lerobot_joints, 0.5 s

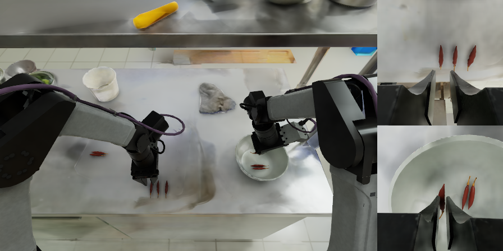R joints 13 131 77 -36 27 95, 391 -255 50, 11 -43 -89, -99 -15 -4, 9. L joints -31 122 61 -26 0 -36, 260 119 47, 5 -3 -100, 9 -99 4, 21. Camera 23 -28 700, 58 4 -82, 7 -100 -1
{"right_j1.pos": 12.9, "right_j2.pos": 130.8, "right_j3.pos": 77.3, "right_j4.pos": -36.1, "right_j5.pos": 26.7, "right_j6.pos": 94.9, "right_grip.pos": 10, "left_j1.pos": -31.2, "left_j2.pos": 121.8, "left_j3.pos": 60.7, "left_j4.pos": -25.6, "left_j5.pos": -0.2, "left_j6.pos": -36.5, "left_grip.pos": 24}

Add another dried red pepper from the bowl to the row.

{"right_j1.pos": 12.8, "right_j2.pos": 128.3, "right_j3.pos": 75.7, "right_j4.pos": -35.9, "right_j5.pos": 26.6, "right_j6.pos": 93.3, "right_grip.pos": 8, "left_j1.pos": -31.1, "left_j2.pos": 119.3, "left_j3.pos": 59.3, "left_j4.pos": -25.1, "left_j5.pos": 0.2, "left_j6.pos": -35.9, "left_grip.pos": 25}
